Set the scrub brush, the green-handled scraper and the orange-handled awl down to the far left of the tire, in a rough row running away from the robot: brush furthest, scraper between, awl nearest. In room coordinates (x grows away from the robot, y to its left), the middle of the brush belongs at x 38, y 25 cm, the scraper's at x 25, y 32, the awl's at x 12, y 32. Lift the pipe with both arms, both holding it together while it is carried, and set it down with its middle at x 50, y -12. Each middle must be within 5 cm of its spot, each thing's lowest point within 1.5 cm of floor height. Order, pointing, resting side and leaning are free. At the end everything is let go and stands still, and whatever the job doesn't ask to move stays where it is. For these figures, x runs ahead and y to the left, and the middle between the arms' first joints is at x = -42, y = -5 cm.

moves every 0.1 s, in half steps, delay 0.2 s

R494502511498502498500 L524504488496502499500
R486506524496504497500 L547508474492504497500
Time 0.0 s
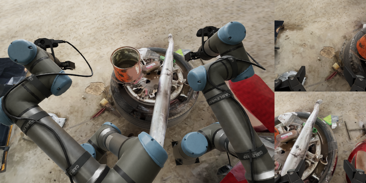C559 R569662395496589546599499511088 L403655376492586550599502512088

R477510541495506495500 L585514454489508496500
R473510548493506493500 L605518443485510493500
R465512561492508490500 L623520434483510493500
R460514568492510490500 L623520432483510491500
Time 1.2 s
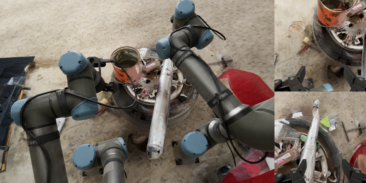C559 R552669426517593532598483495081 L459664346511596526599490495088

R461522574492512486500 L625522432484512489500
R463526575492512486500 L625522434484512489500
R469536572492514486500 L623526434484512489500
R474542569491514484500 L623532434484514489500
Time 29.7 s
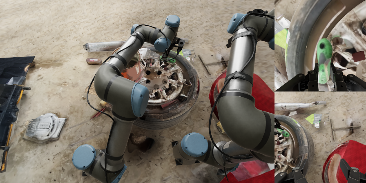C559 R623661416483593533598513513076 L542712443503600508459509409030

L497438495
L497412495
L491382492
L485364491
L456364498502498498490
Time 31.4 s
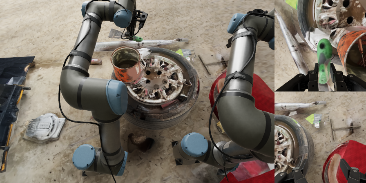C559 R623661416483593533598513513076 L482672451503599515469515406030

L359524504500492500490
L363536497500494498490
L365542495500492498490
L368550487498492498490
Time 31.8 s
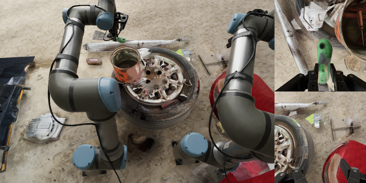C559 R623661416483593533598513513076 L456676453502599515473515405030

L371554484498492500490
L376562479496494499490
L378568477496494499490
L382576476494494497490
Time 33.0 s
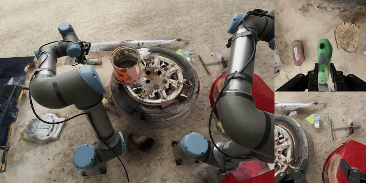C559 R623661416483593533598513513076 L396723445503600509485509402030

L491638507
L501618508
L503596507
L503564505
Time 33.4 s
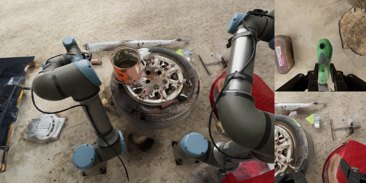C559 R623661416483593533598513513076 L393748445503600509486509401030

L502550502
L500524502
L500510500
hold
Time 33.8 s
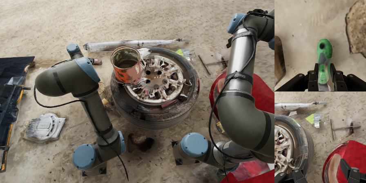C559 R623661416483593533598513513076 L393760446503600509486509401030

hold
L500498500500500500518
L500498500500500500518
L500498500500500500518
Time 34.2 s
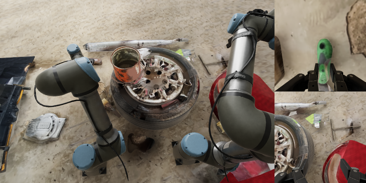C559 R623661416483593533598513513076 L393761446503600509486509401030

L500498500500500500511
hold
hold
hold
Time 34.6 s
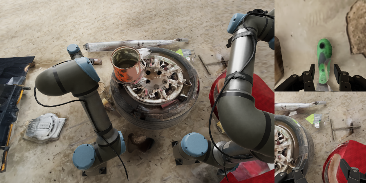C559 R623661416483593533598513513076 L393761446503600508486509401048

L500472500
L499444496
L497400493
L496380489
L500360490
L506360487
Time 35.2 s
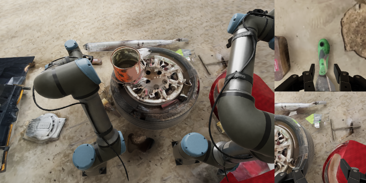C559 R623661416483593533598513513076 L393749445503600508486508401048

L519358485
L529362483502498498500
L546366482502496498495
L556372481502496498495
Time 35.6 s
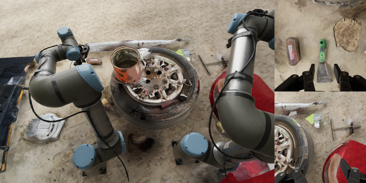C559 R623661416483593533598513513076 L395723443503600508487509401048

L573378478502496498492
L581384477503496496500
L594394476503496496492
L599402477503496496495
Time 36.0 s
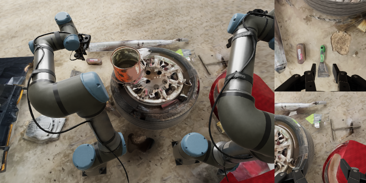C559 R623661416483593533598513513076 L406699439504599510489510401041

L608410472503496496492
L613414471501494496500
L618426466499494496494
L620432464497494495500
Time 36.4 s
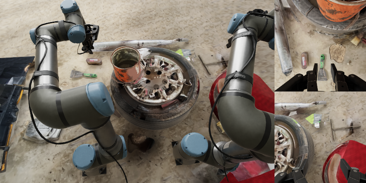C559 R623661416483593533598513513076 L425681434506599511492512401033

L625446461493494495500
L629454459491494494500
L631468456489494494500
L634476454487494494500
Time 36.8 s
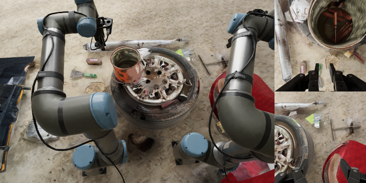C559 R623661416483593533598513513076 L447669427509599509497509400028

L625508457487494496500
L614540461487494496500
L572568474490496496500
L537574488
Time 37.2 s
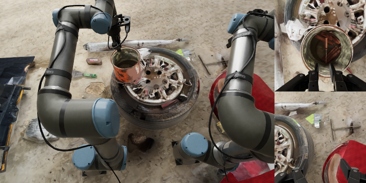C559 R623661416483593533598513513076 L471667419512599502501502400028

L508550499
L504520499
hold
hold
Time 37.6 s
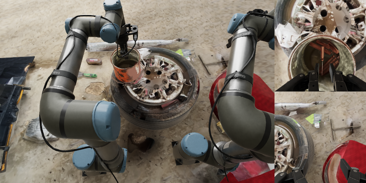C559 R623661416483593533598513513076 L478677416513599499502498400028

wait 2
L500518500498502500500
L502534500496504499500
L502562500496506499500
L502580502496504501500
L500586500
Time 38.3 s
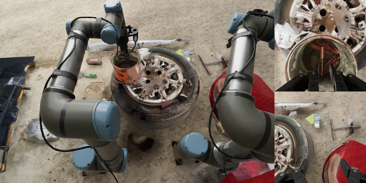C559 R623661416483593533598513513076 L478681416513599497500497400028

L500580502
L500562500
L500550502
L500540500
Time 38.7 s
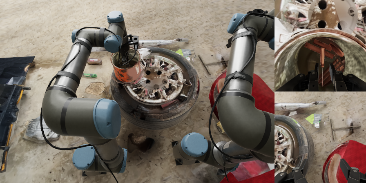C559 R623661416483593533598513513076 L478695416513599496499496400028

L500538500
L498536500
L500536502
L500524502498500500472
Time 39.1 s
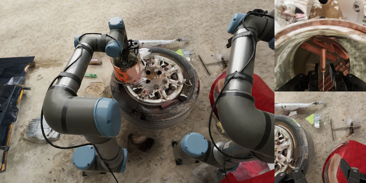C559 R623661416483593533598513513076 L478702416513599496499496400028

L500512502498500500472
L498502500500500500473
L498502502500500500488
L498502502500500500490
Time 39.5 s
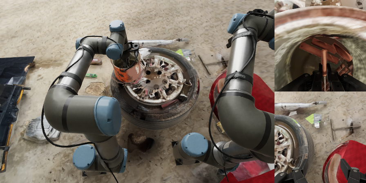C559 R623661416483593533598513513076 L479706416513599495499495400012

L498500502500500500490
L500500500500500500490
hold
hold
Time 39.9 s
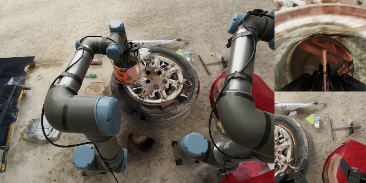C559 R623661416483593533598513513076 L478706416513599495499495400011

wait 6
L500484500
L500468500
L500438502
L500416502
L500384502
L500366500
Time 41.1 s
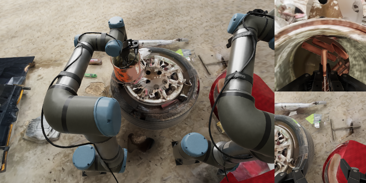C559 R623661416483593533598513513076 L478699416513599495499495400011

L498354500
L496356499
L459376501504502501490
L424402503506504503490
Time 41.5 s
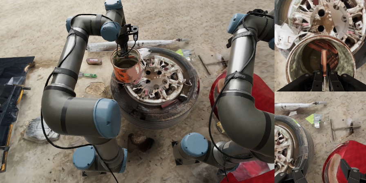C559 R623661416483593533598513513076 L478675416513599495499495400011

L382454502509506506490
L368488501511506506490
L358524500511506506490
L360534502509504506490
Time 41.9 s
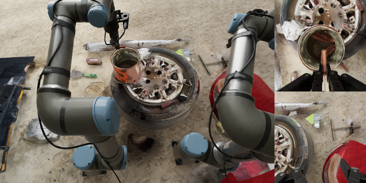C559 R623661416483593533598513513076 L464660416511599498496499400011

L368550501505504505490
L369562504503504505490
L380576504499506504490
L384584504499506506490
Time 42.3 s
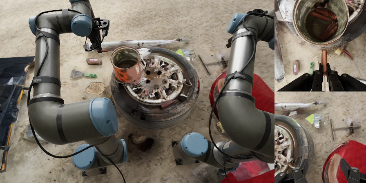C559 R623661416483593533598513513076 L438668417508600503493503400011

L394592504495504503490
L396600504495504503490
L404608504493504503490
L408612504495504503490
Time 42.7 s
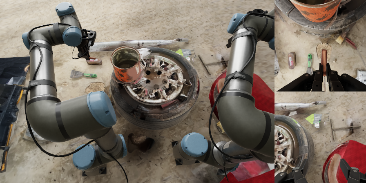C559 R623661416483593533598513513076 L418683417505600501490501401011

L420620502495502503490
L429624502496502501490
L443632498496502501490
L450636497496502501490
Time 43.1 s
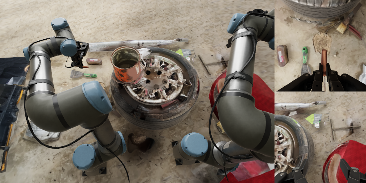C559 R623661416483593533598513513076 L402704418503600498488498401011

L464640496
L472642495
L485642493498502500490
L493640493
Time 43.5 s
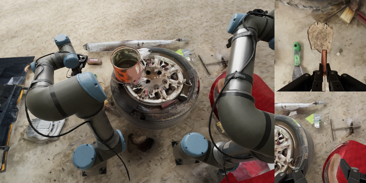C559 R623661416483593533598513513076 L393730418502600496487496401011

L497618493
L499596496
L498566498
L501552496
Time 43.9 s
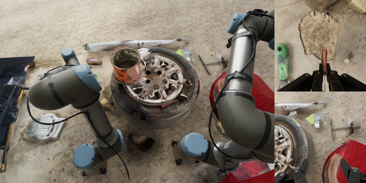C559 R623661416483593533598513513076 L392753416502600495486495401011

L500526498
L500512498
hold
hold
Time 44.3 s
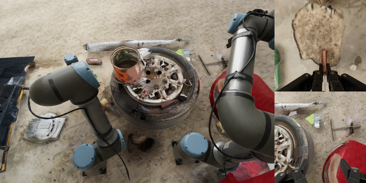C559 R623661416483593533598513513076 L392762416502600495486495401011

L498500500500500500518
L498500500500500500518
L498500500500500500518
L500500500500500500508
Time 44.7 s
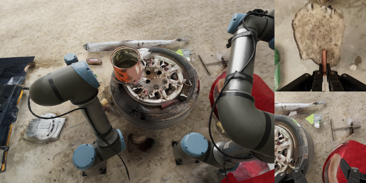C559 R623661416483593533598513513076 L392762416502600495486495401015

hold
hold
L500474500
L500450500
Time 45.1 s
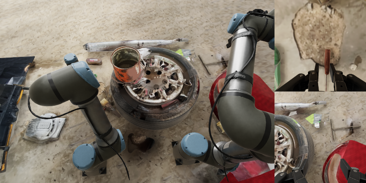C559 R623661416483593533598513513076 L392762416502600495486495401029

L496408497
L493386495
L482368485
L478368476
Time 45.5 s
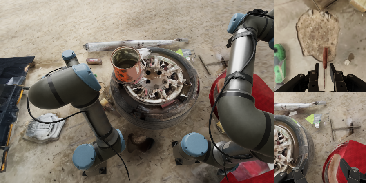C559 R623661416483593533598513513076 L392751415503600494486495401029

L468372462
L463378457
L456386450
L454390447
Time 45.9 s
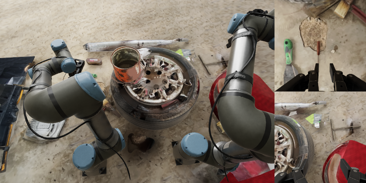C559 R623661416483593533598513513076 L388728410502600494486495401029

L461412453
L470430462
L485462481
L493480493
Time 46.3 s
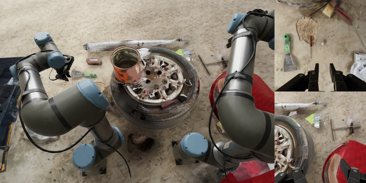C559 R623661416483593533598513513076 L380710401502600494486495401029

hold
hold
hold
hold
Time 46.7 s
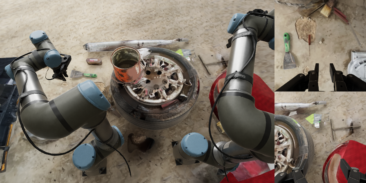C559 R623661416483593533598513513076 L379707399502600494486495401029

hold
hold
hold
hold
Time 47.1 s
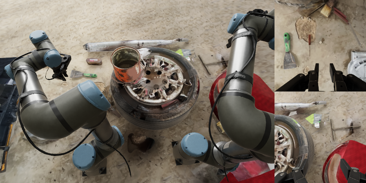C559 R623661416483593533598513513076 L379706399502600495486495401029

hold
hold
hold
hold
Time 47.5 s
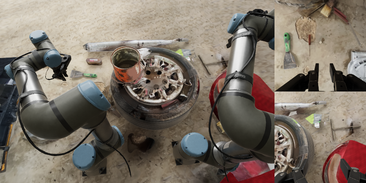C559 R623661416483593533598513513076 L379706399502600495486495401029

hold
hold
hold
hold
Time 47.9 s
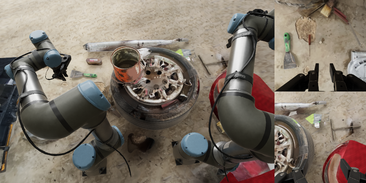C559 R623661416483593533598513513076 L379706399502600495486495401029

done
